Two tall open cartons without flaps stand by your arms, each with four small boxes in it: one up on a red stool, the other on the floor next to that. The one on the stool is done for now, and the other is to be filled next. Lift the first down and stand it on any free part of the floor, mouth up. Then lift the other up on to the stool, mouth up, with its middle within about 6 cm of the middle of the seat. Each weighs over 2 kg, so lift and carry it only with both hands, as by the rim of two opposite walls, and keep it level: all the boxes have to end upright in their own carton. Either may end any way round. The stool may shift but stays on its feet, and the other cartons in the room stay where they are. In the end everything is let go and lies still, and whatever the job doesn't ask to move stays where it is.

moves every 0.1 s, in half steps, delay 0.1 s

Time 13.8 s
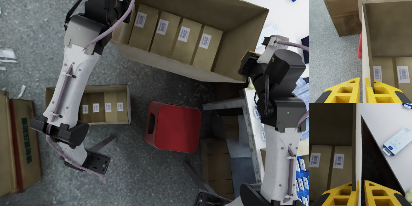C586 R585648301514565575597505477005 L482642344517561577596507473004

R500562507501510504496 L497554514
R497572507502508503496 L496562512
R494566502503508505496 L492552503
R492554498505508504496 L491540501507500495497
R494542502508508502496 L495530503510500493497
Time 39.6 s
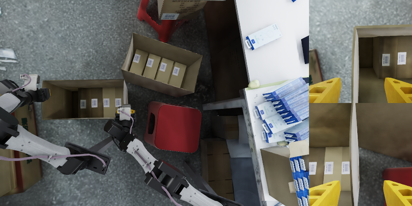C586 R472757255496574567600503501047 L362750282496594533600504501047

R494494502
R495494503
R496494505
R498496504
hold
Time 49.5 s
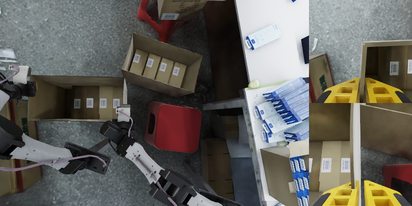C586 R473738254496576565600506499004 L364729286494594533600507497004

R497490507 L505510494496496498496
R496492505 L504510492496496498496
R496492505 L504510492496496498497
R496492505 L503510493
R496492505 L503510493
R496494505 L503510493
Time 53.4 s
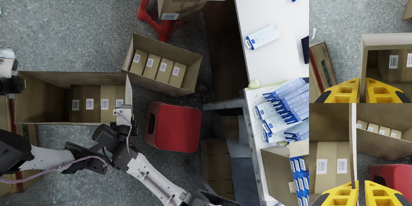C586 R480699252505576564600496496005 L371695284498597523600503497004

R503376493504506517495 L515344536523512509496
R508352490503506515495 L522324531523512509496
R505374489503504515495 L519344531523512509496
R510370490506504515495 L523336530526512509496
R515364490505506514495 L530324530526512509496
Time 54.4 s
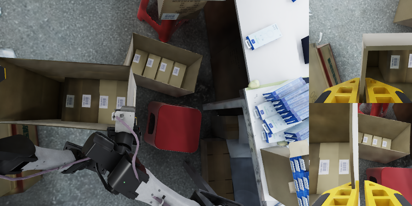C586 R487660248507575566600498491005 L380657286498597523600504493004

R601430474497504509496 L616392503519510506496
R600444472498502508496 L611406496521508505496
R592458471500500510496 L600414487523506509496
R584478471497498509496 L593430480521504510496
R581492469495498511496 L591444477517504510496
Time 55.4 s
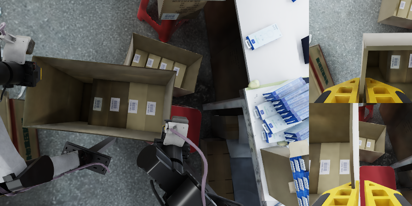C586 R522649241509575566599498488005 L417647283498597523599504490004

R545508477493496515496 L557458485517504510496
R545506477496496515496 L557458488518504509496
R546510478496494515496 L561456487520504511496
R560514474494494516496 L572462482519504514496
R539512478492494517496 L551466487518504509496
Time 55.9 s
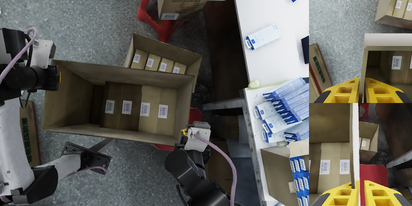C586 R538649237510575565599498487005 L432647279496597523599506491005

R536512478492492517496 L551464487520504511496
R536518478495492521496 L556462486520506511496
R548522472493492522496 L569466484521506512496
R526518477493492522496 L547466487520506511496
R522518480493490522496 L544466487521506512496
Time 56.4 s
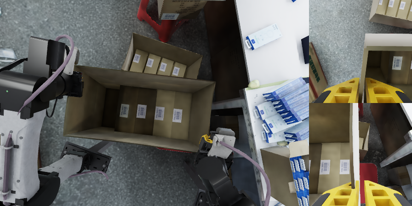C586 R553648232511575565599497487005 L448648275497597523599505490005

R524522479495490525496 L547464487522506514496
R535524473494488526496 L561468482523506516496
R515522480494490526496 L540470492522506514496
R512520482495488528496 L540470494522506514496
R516524481496488529496 L544470494525506515496
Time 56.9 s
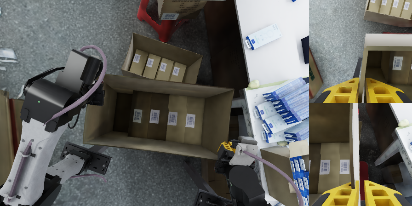C586 R566648228511575565599497487005 L461648270497597523599506491005

R527526476494486531496 L559472491526506516496
R506520484494488531496 L540472502525508515496
R506520484497486531496 L544474508527510515496
R510526483498486536496 L552476508527510518495
R525528476499486537496 L567478505527512518495
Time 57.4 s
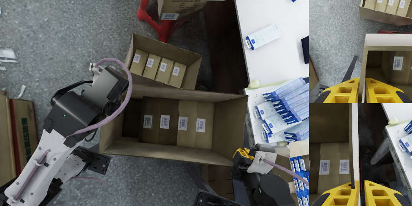C586 R579648222510575565599497489005 L473648261495597524600506493005

R501522484499486537496 L547476519529512517495
R500520486503484539496 L547476519530512516495
R504522485505484543496 L553476517532514515495
R515522480508482543496 L568478514535514515495
R494516487508482543496 L550476526533514513495
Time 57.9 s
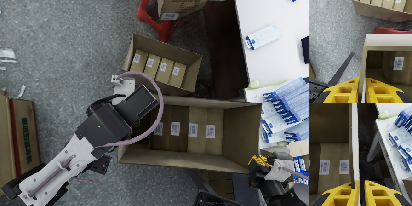C586 R593651215509576564599497489005 L486651254494597522599507493005

R478536493509482545496 L537494533533516513495
R475558495510484546496 L528512537535516515495
R471562496510484546496 L526520538533516516495
R457566498507484546496 L513532537530516516495
R450568501507486546496 L502536542530514516495
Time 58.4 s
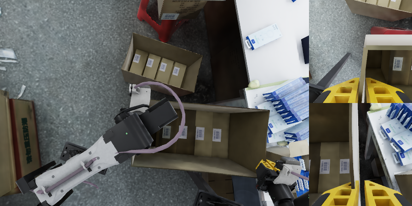C586 R600660211508577563599499489005 L494658251494597523599508492005

R441568502506486547496 L494530541529514517496
R437560500504486548496 L488516540529514517495
R432572493495488552496 L486520539524516520496
R432590486485490556496 L486530539517516525496
R430594480479492558540 L486534536514516527540
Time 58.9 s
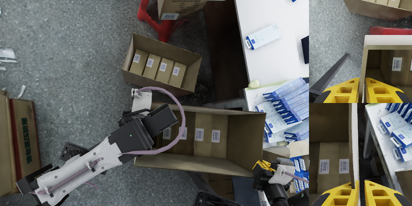C586 R601664209509576564599498488005 L494662249496597524600506492005

R431602474475494559540 L485538535510516529540
R428586479478492559537 L486526529512520528537
R428566484483492560514 L487512526514522527515
R437538485486494558507 L491482523524524520507
R444508490491494554500 L500460517531528517500
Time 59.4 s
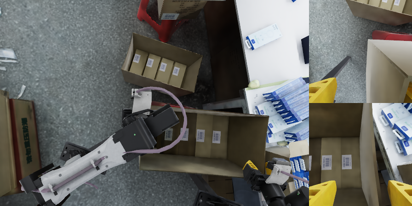C586 R599668206507581558599499488057 L494664251491595529599510497057

R460474498502496542500 L506436515538528510500
R472458505509498535500 L509412520542526501500
R478452503512500528500 L513396523543524492500
R483448500513502523500 L511392519543522492500
R477486499506500530500 L505424521534522501500
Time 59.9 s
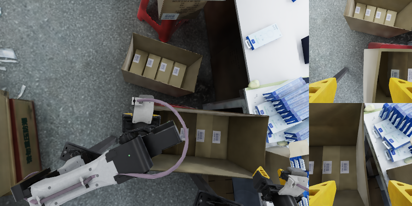C586 R602647206516572567599490487057 L497651248500589545600503494057

R471528503497498538500 L500454524526520509500
R466560507490494546500 L499478527519518516500
R464566511488494550500 L503484525516520516500
R462566512488494550500 L503484525516520516500
R462566512488494550500 L503484522514522517500
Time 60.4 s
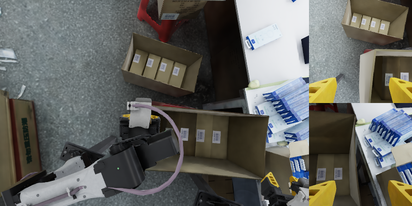C586 R603643204521569569598487484057 L496647249502586550600500495057

R460556516493492546500 L505486521513522515500
R456544513498490540500 L504492517509520516500
R456524513504488534500 L502500511506518515500
R460508513508488526500 L502504506502516513500
R466498511508486519500 L502506503500512510500
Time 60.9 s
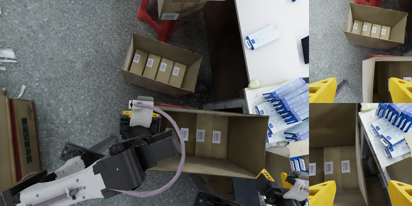C586 R602651204512575565598500482057 L496645251502583555599505490057

R471498510507488514500 L501506502500510507500
R480496509507490510500 L502504499499506506500
R485496506505492507500
R491496504502494503500
R497498502
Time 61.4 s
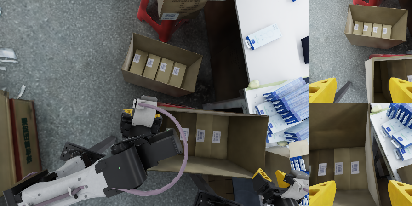C586 R598650206504574567599507487057 L497646252501583555599508486057

hold
hold
hold
hold
hold
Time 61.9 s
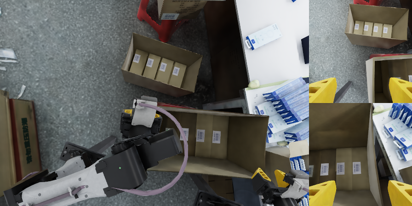C586 R598651206503574567599508488057 L497646251501584555599509485057

hold
hold
hold
hold
hold
hold
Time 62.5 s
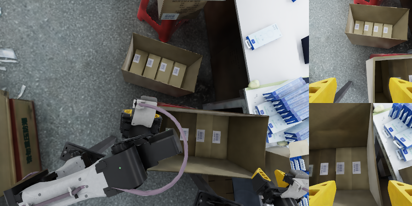C586 R598651206503574567599507488057 L497646251501584555599508486057

hold
hold
hold
hold
hold
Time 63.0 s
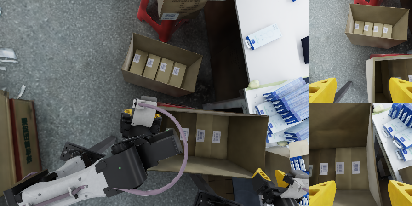C586 R598651206503574567599507488057 L497646251501584555599508486057

done
